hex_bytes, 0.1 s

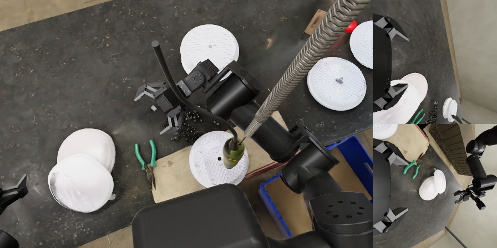R -110 812 248, -72 60 -35, -60 -30 74, 107. L -471 823 104, 12 59 80, 99 -2 -13, 107. Camera 953, 0 96 27, 100 0 0

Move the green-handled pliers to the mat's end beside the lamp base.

81978E8C590E77E715000800800800800800800000
